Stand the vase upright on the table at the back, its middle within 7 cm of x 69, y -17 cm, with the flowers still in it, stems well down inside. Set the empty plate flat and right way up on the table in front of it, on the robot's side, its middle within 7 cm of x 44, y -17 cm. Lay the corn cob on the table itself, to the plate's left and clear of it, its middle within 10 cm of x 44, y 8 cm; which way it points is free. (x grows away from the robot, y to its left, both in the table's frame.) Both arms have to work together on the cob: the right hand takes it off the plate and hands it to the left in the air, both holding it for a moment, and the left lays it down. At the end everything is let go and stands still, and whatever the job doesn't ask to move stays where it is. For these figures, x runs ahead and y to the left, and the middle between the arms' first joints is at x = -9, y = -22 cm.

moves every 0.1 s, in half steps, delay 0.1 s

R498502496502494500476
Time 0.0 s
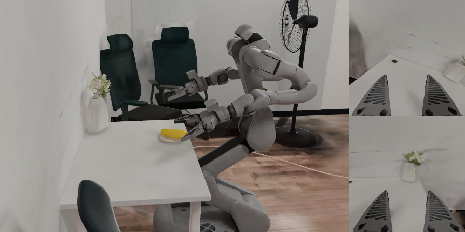C520 R487660763406534491491502600119e651622757 L500661632407534489478470593119e661623666

R497504492504488498476
R496506483508478499490
R492506477512468499500
R491510473514462497500e467548583
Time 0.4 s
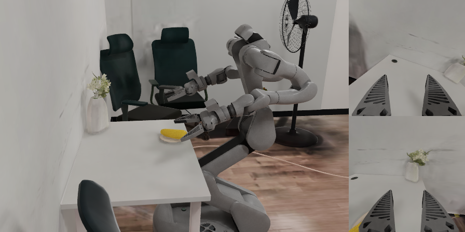C520 R487661761408535482480498598094e649626762 L500661632407534489478470593119e661623666

R489510471514462497500
R491510471514462497500
R491508473514462499500
R491508473514460499500
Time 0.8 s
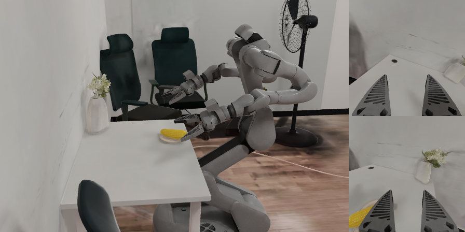C520 R485663756416540463455489589094e641635779 L500661632407534489478470593119e661623666

R491508473514460497500
R489508475514462497500
R489510475514462499500
R490510477514462499500
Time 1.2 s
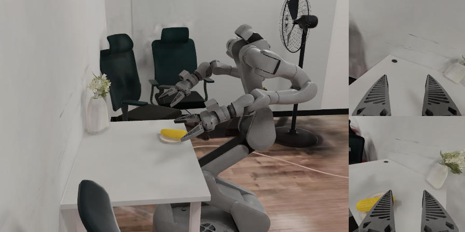C520 R484666751430546445433483572094e628640796 L500661632407534489478470593119e661623666

R490506477516460500500e415494584
R490506477516460500500e409490579
R490506477516460500500
R491506475514460499500
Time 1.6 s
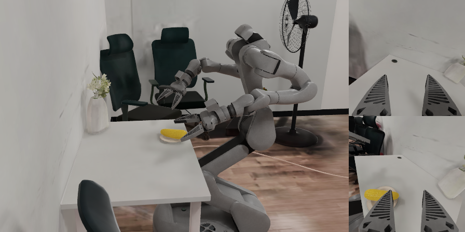C520 R483669746447553434416478549094e611639810 L500661632407534489478470593119e661623666

R493508473514460499500
R490508477516462502500
R490508479516462502500
R492508479514460499500
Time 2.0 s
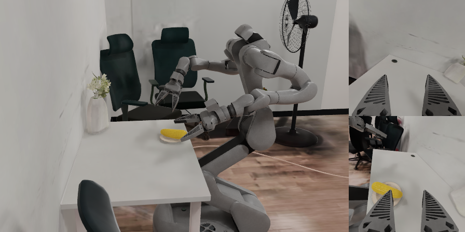C520 R483672741467561428406476523094e593635820 L500661632407534489478470593119e661623666

R490506481514460499500e395436543
R488504485516462502500e393426539
R487508487518462502500
R485502486516462502500
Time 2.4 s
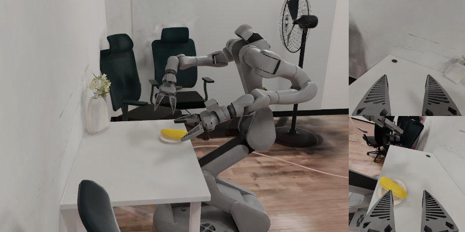C520 R484676736490568427403478494094e574626827 L500661632407534489478470593119e661623666

R475492491516462506500
R467482491515462510500e397518463
R464480482513462509500
R469482473509462507500
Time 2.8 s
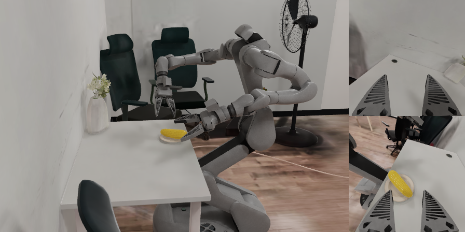C520 R486682734511576436408484465094e555622825 L500661632407534489478470593119e661623666

R472486475509462507500
R467482485511462507500e394420479
R465482486513460507500e389408468
R467484485515456508500e386404456
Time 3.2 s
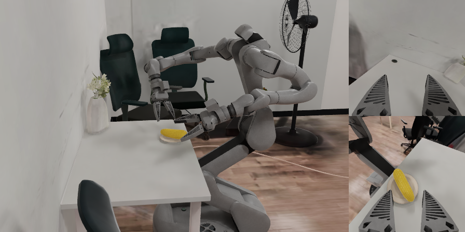C520 R487686731527580446419489443094e537616819 L500661632407534489478470593119e661623666

R468486483515452510500e385402442
R470488483515452510500e391406430
R468486483513458509500e409420428
R470480479507474509500
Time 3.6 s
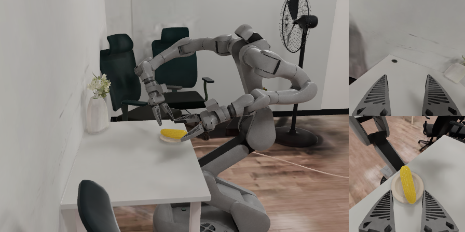C520 R487689729540584464438496421094e520603810 L500661632407534489478470593119e661623666

R488492483504482504500
R503506494504484498500
R505508494504484498500
R501504492504486500500
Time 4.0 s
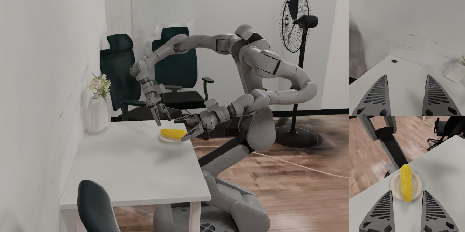C520 R485689727543586473449498414094e512597802 L500661632407534489478470593119e661623666

R503504494504490500500
R504506496502492500500
R504504498e491480489
R504502500e494480495
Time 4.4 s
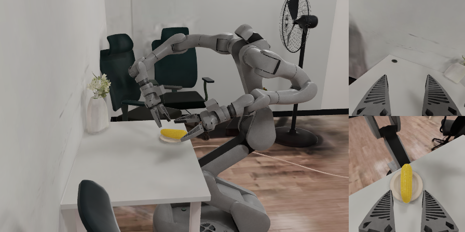C520 R485689726544587477454500411094e509596798 L500661632407534489478470593119e661623666

R493492493
R494496495
R498498496
R500498496
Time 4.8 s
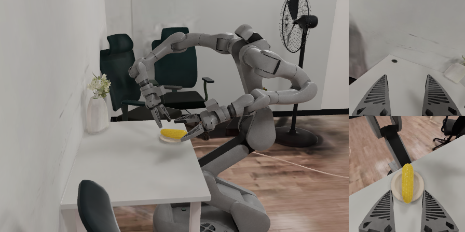C520 R486690727545587478455501411094e508593797 L500661632407534489478470593119e661623666

R500498496
hold
hold
R511512495
R521524492
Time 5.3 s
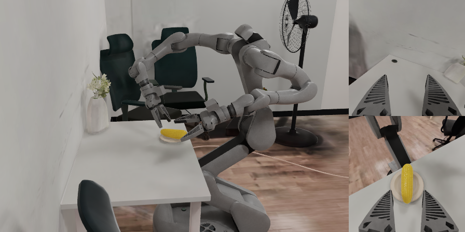C520 R486690726545587477455500411094e508593797 L500661632407534489478470593119e661623666

R526536497
R524540498e496486498
R522536498e495480493
R511518491
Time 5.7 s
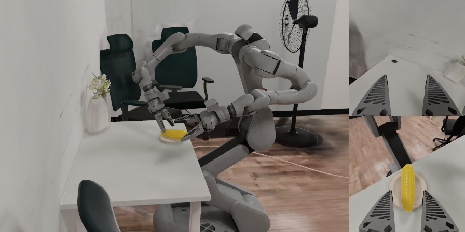C520 R491697725545586477455500411094e509593797 L500661632407534489478470593119e661623666

R511514493
R512518499
R510516503e495486493
R510516505e493484491
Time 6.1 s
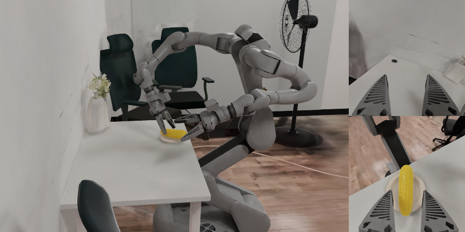C520 R493700723545586477455500411094e508591796 L500661632407534489478470593119e661623666

R502506496
R502510498
R506512501
R508514503
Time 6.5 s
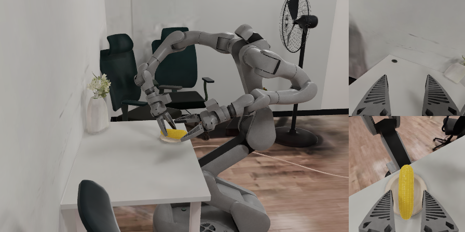C520 R493701722544587477455499411094e507590795 L500661632407534489478470593119e661623666

R507512507502500500460
R505510507504500500460e496492496
R503506506502500500460e497492494
R498500502500500500460
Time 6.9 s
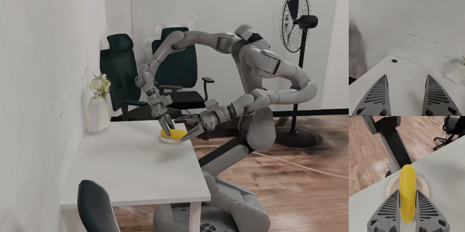C520 R495703722544587478455500411048e507590795 L500661632407534489478470593119e661623666

R500500504500500500460
R500502504502500500460
R502502504502500500460
R500502504502500500460
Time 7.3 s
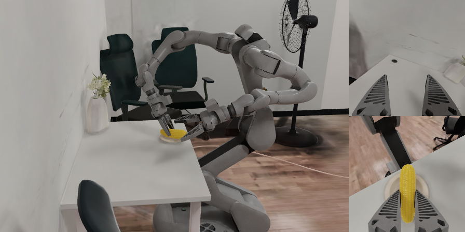C520 R494702722544587477455500411044e507589795 L500661632407534489478470593119e661623666

hold
hold
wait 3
R498486498 L499500506498506498476
R498472496 L499500514496510496476
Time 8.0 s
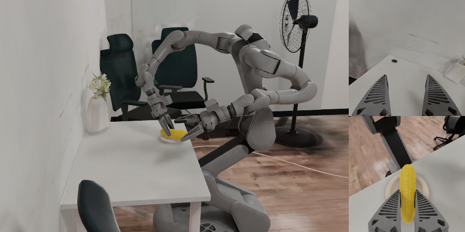C520 R494702722544587478455500411044e507588794 L500661631407534489478470593112e662623665

R494450483 L495496530492520495491e508508426
R489436475 L494494538491528493500e506510404
R487446474 L495496532491524493500
R482454462498504500490 L493496533490522495500
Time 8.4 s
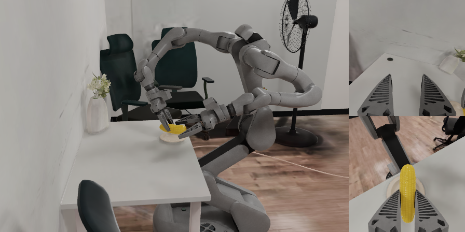C520 R493694720545587479455501411044e506584794 L500661636408538499489476596094e662624653

R479454448498510500490e489468473 L492498537489526493500
R479460452498508502490e489466473 L492496535491524493500e479524429
R473470449500508502490 L490496535491524493500e472526425
R468476436500514502490 L492502535489528493500
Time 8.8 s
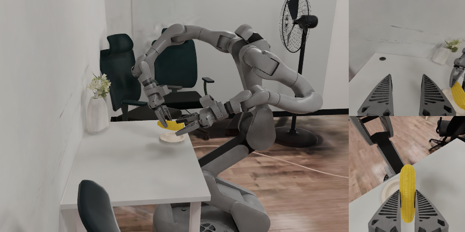C520 R490686712544587476450501413044e504579790 L499661642411544511504482598094e658629642

R474480441500512500490 L491500533490526495500
R474486439498512500490 L491500531491524493500
R473490433498512500490 L491504533489526491500
R480496440498512500490 L489502529490524495500e444512416
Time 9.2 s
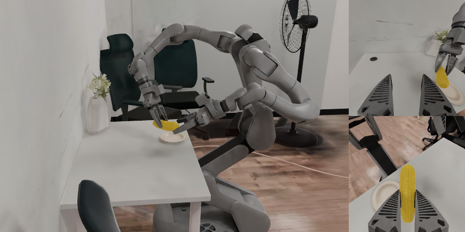C520 R483682700541587472442501418044e502578783 L498662648416550523520488597094e650634628

R480498438500512500490 L487504527490524495500e443496408
R473500429498514500490e489508451 L487510525487526493500
R477502433498512500490 L488508521487524493500
R480506444500510500490 L485510525487528493500
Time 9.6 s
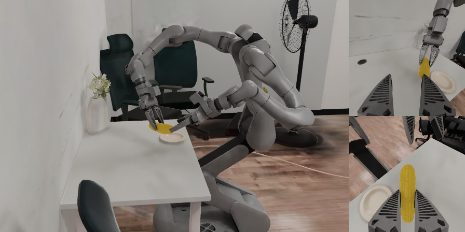C520 R478681688538587468435500424044e500580776 L496664654424556534536493593094e637635611

R480506442500510500490 L483516528487532491500e406458396
R490504457498506498490 L479520530485536488500e397432387
R500504478 L474522521481536490500
R503502490 L468526521483532492500
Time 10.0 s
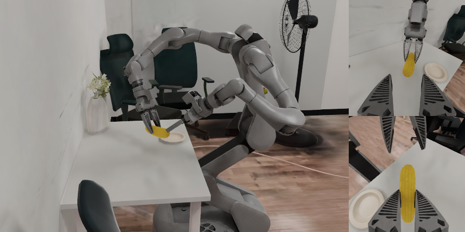C520 R474682680536587466431500428044e499582769 L494668661438565545556496583094e620628594

R505498490 L465530525486530495500e400416437
R507498493e500488498 L462528518490518499500e424430458
R505498492e500486498 L468526515494506501500
R496498496 L472520513
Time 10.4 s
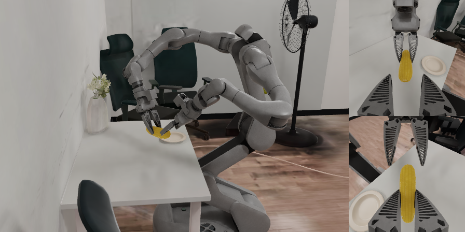C520 R475682680537586466431501428044e499582768 L489676667449571549569499573094e603616583

L474514513500502502500e467480491
L477510508e469472489
L482508502
L487506505
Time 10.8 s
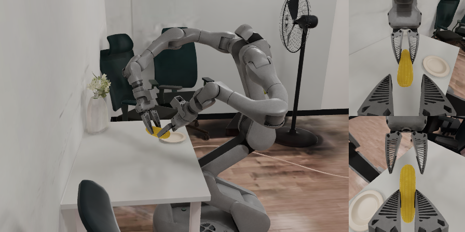C520 R475682679537587466431501428044e499582767 L486680670450571549570499572094e597613582

L487504505
L487502505e482490496
Re500486500 L488504503e482486496
Re500484500 L488504503
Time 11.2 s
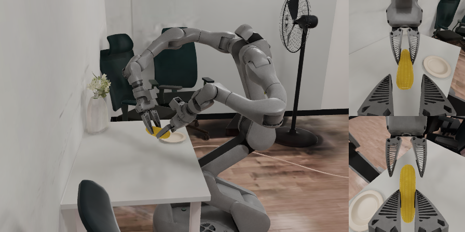C520 R475682679537586466431501428044e499581767 L484681671450571549570500572094e595613581

L490504503
L492498501500500500460
L494496499500500500460
L496498498498500500460
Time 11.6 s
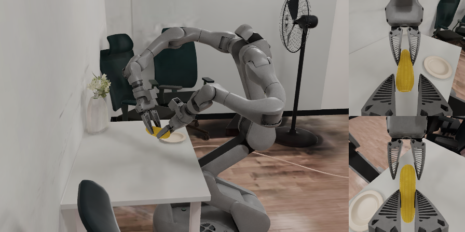C520 R475682679537586466431500428044e499580767 L483682672450571550570499572076e593612581

L502500502500500500460
L502500502500500500460
L502500502500500500460
L502500502500500500460
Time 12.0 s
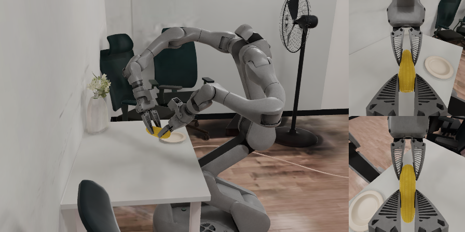C520 R475682679537586466431501427044e499580767 L483682671449571549569500572049e593612581

hold
hold
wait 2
R500500500500502502540
R500500500500502502540
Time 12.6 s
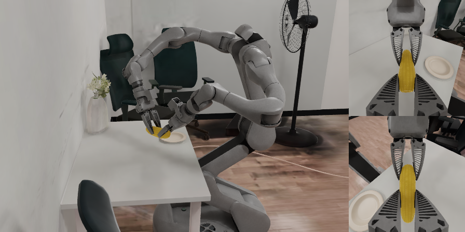C520 R475682679537586466431501427044e499580767 L483682671449571549569500572049e593612581

R498498502500502500540
R502502504502500498527
R504502502500500498517
R506502499500500500508
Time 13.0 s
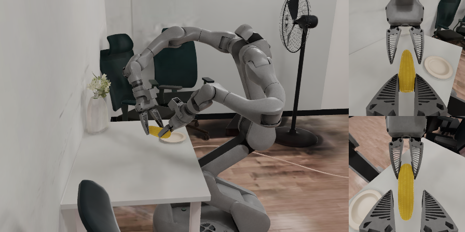C520 R474682679535587466430500428092e499579767 L483682671449571549570500572049e593612581

R504500498
hold
hold
hold
